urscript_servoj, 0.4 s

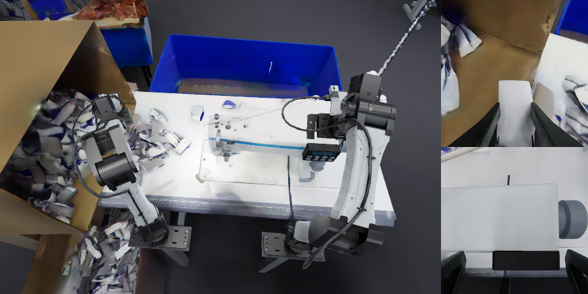R joints -12 76 98 -84 -6 -12, 274 -273 312, 48 0 -88, 1 -100 1, 98. L joints 30 106 65 2 7 4, 447 464 105, 73 28 -63, 37 -93 2, 30. Camera -170 8 905, 52 4 -85, 7 -100 0
servoj([-0.2134, 1.3276, 1.7165, -1.4627, -0.1012, -0.2063]) # right
rq_move(0) # right
servoj([0.5230, 1.8547, 1.1316, 0.0384, 0.1247, 0.0694]) # left
rq_move(176) # left

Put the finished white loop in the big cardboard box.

servoj([0.5283, 2.0503, 1.3348, 0.0939, -0.0607, -0.0520]) # left
rq_move(185) # left
